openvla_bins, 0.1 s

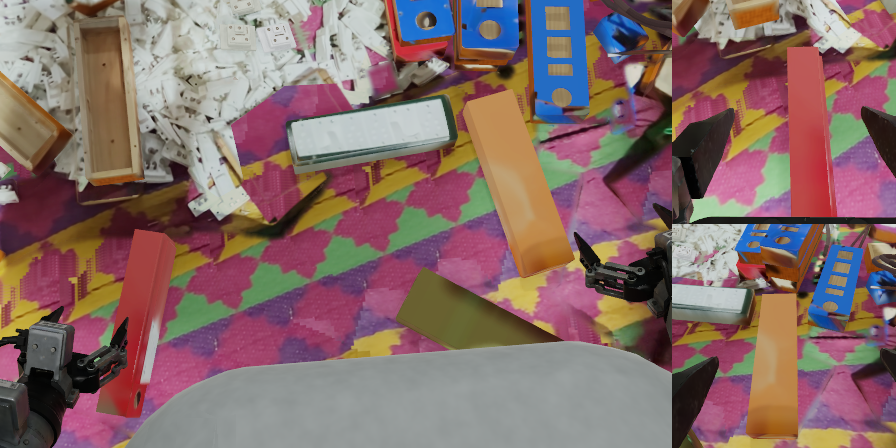R 330 -6 993, -27 -62 73, 94 -33 7, 101. L -296 112 1021, 13 -53 84, 99 15 -6, 81. Camera 1201, 0 -22 -97

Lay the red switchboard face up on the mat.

128 128 128 128 128 128 255 131 133 133 119 126 128 198
